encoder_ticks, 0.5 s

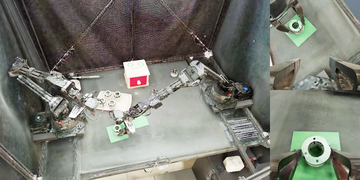R joints 9 48 -20 0 17 -1, -104 197 23, -11 69 -72, 99 16 0, 52. L joints -33 -53 57 0 63 0, -98 323 169, -22 -32 -92, -82 57 0, 52. Camera -703 218 1040, 65 -13 -75, -20 -98 0
2146,2589,1821,2047,2242,2041,52,1667,1447,2694,2046,2766,2052,52

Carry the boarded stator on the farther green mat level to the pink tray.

2145,2586,1818,2047,2239,2035,32,1667,1447,2694,2046,2766,2052,53
